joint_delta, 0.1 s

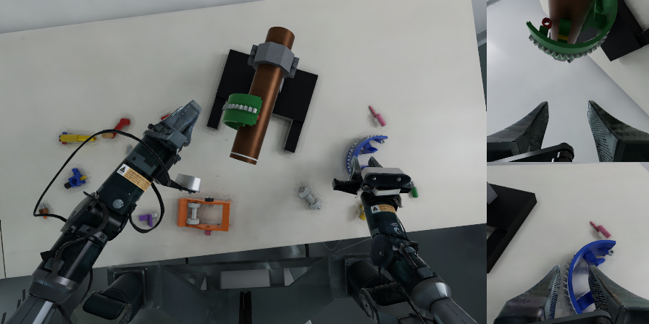R joints 11 85 -12 30 -28 -19, 294 -305 88, 76 -10 -64, -9 -99 6, 36. L joints -23 89 -49 42 -22 83, 400 83 254, 76 -56 -31, 7 55 -83, 50. Camera 296 -17 696, 2 1 -100, -5 -100 -1

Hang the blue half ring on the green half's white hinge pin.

R501496509512517507501 L500500500500500500501
